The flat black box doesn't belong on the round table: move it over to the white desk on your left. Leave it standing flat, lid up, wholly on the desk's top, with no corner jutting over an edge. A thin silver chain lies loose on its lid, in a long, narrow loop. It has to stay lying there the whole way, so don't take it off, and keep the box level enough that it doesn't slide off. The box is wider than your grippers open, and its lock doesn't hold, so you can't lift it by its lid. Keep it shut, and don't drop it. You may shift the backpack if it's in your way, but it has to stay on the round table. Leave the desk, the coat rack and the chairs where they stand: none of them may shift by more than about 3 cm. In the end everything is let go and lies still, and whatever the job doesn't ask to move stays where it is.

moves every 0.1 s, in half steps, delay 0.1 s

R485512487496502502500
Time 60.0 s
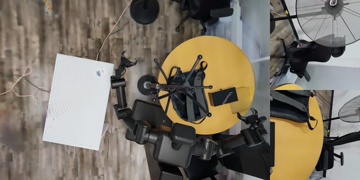C592 R720842205476558577596504527107e677850120 L500870315557525579581499442107e483859188

R470524474492504502500
R447544453488504505495
R430558440484506507495e451506417
R422568431481508509492e442498403
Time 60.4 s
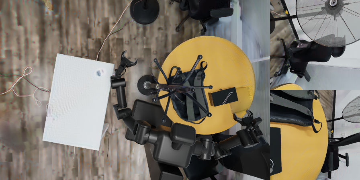C592 R713848199476562575597508524105e672852114 L500870315557525579581499442107e483859188

R419572421478508507495
R415572423481508509494
R417570423481510509500e421488417
R417570425479510509493e419476415
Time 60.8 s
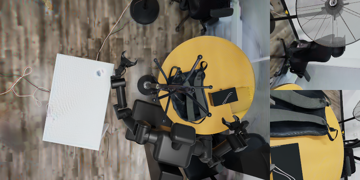C592 R696861185477570568597516517097e658852097 L500870315557525579581499442107e483859188

R415572419476508507495
R413570423479508509493
R413570423481508509495
R412570427481508509494
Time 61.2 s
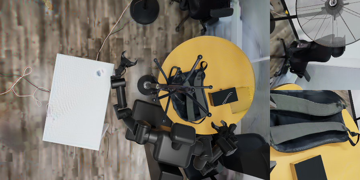C592 R680875170477578559597523508089e640847083 L500870315557525579581499442107e483859188

R408570427481508511500e403444446
R408566435483506511500e413436451
R412562439483506509500
R409560449485506509500
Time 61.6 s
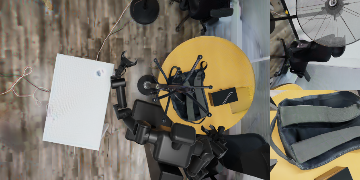C592 R663889157476583550596529499085e622837073 L500870315557525579581499442107e483859188

R409558451485506509500
R411556453486504507500
R411556457486504507500e490428475
R430544464488502509500
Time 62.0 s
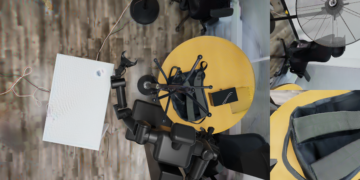C592 R646901150475586544595531492085e616821065 L500870315557525579581499442107e483859188

R446530475492500506500
R475516487
R488504495e508488496
Re512490495
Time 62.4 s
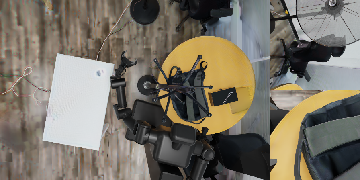C592 R638906146473587540594534490085e615816064 L500870315557525579581499442107e483859188

hold
hold
hold
hold
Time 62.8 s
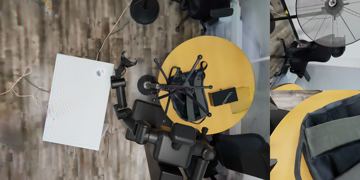C592 R637906145473587540594534490085e616815063 L500870315557525579581499442107e483859188

hold
hold
hold
hold
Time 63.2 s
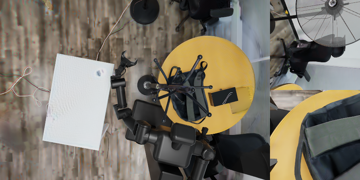C592 R637906145473588540594534490085e616815063 L500870315557525579581499442107e483859188

hold
hold
hold
hold
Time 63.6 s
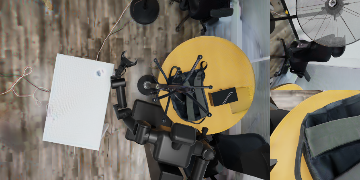C592 R637906145473587540594534490085e616815063 L500870315557525579581499442107e483859188

hold
hold
hold
hold
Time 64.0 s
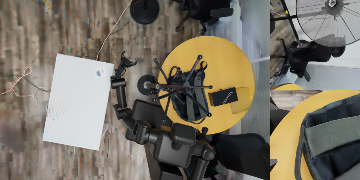C592 R637906145473587540594534490085e616815063 L500870315557525579581499442107e483859188

hold
hold
hold
hold
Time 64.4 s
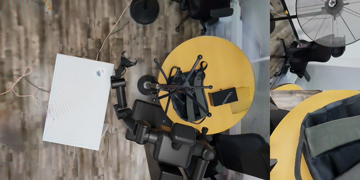C592 R637906145473587540594534490085e616815063 L500870315557525579581499442107e483859188

hold
hold
hold
hold
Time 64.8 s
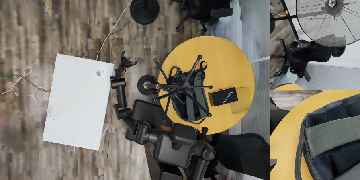C592 R637906145473587540594534490085e616815063 L500870315557525579581499442107e483859188

hold
hold
hold
hold
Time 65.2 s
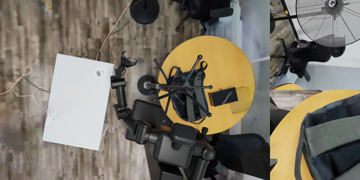C592 R637906145473587540594534490085e616815063 L500870315557525579581499442107e483859188

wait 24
R498522504500506500500
R499542510500512500500
R495564518500518500500
R493576524502522498500e501544516
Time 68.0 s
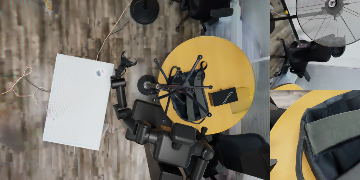C592 R638912146476588541593533484085e615818065 L500870315557525579581499442107e483859188

R490570529502520500500e509542515
R489560525500514502500
R490534539502508502500
R491516545
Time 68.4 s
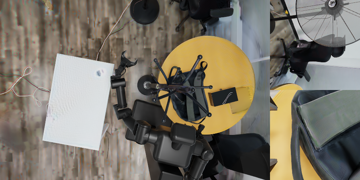C592 R637925151482588544591532473085e616827068 L500870315557525579581499442107e483859188

R493504549e535532512
R493502549e545530509
R493502551502500498500
R491500557
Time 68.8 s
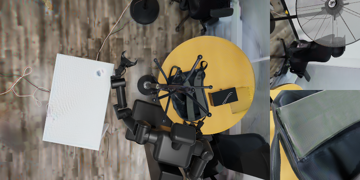C592 R636927159483588544590532471085e620834071 L500870315557525579581499442107e483859188

R488498573506504498500e512544529
R487496587510508495500e512548533
R485498589510506495500
R483496589508506496500
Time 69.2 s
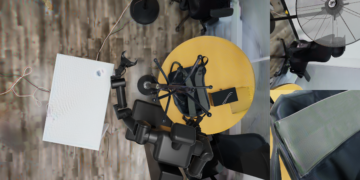C592 R634927173488587547590530469085e621842077 L500870315557525579581499442107e483859188

R483496591508508496500
R483496593510508495500e507548548
R483498591510506495500e517542547
R487498587510504493500
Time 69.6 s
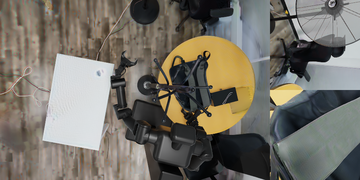C592 R631927190494585552589528465085e619852087 L500870315557525579581499442107e483859188

R489496591510508493500
R491494593510510495500
R497494592512510493500e511534553
R499494588512510493500e519530549
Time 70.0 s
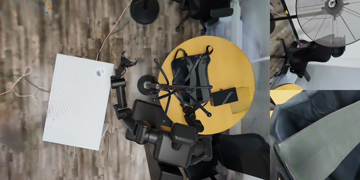C592 R630927206501583556588525461085e618860097 L500870315557525579581499442107e483859188

R500498570510508493500
R499496558508506496500
R496498530e511510517
R497496514e516504505
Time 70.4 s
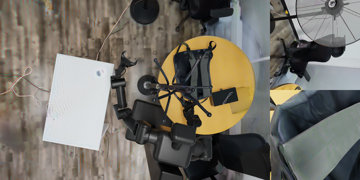C592 R630927219508579560587524457085e620864104 L500870315557525579581499442107e483859188

hold
hold
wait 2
R499486480
R497474456
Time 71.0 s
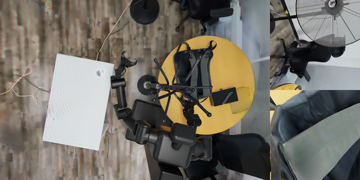C592 R630926219508579561587524457085e623863103 L500870315557525579581499442107e483859188

R514452439504496496500
R530434436506494492500e565452420
R552418459511490485500e592454434
R565412482513484479500
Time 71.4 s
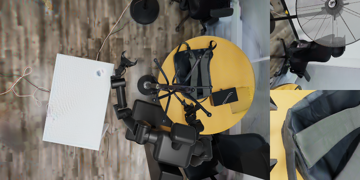C592 R634915210509576565589523461085e629857093 L500870315557525579581499442107e483859188

R578416503511482481500
R587424513507480482500
R608446538497480480500
R618464557489480483500
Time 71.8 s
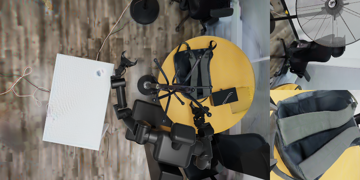C592 R649900210508572569596514475085e646852091 L500870315557525579581499442107e483859188

R629476577487480483500
R629488583483480483500
R627492585481482485500
R621492585481482485500
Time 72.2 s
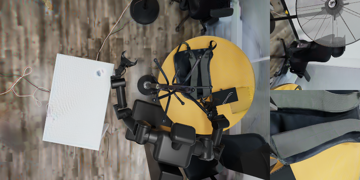C592 R673898223505580560599502489085e669853112 L500870315557525579581499442107e483859188

R619496581479480485500
R621500577477480485500
R616514569479482485500
R612526561479482485500
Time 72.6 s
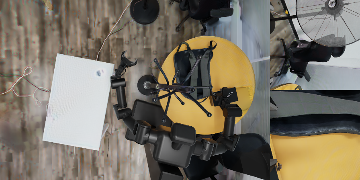C592 R696900238505588548600493504085e687840135 L500870315557525579581499442107e483859188

R597544546479484487500
R589550541481486489500
R562546530486490493500
R543534523492492494500
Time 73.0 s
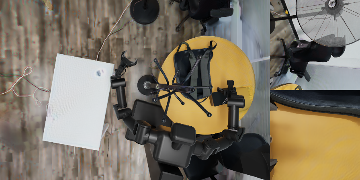C592 R715910246507593536598486517085e691832153 L500870315557525579581499442107e483859188

R521516513496496498500
R504504504
R496500502
hold
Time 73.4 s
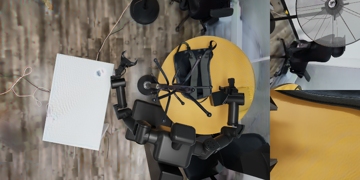C592 R720913249508594534597485519085e689831159 L500870315557525579581499442107e483859188

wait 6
R502518500
R502536498
R502556494
R506568494
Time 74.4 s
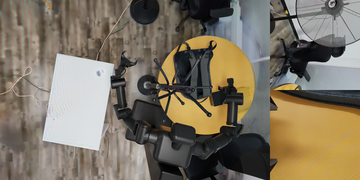C592 R720917249507594534597485520085e688833160 L500870315557525579581499442107e483859188

R506564492
R503554490
R507530482
R508516471
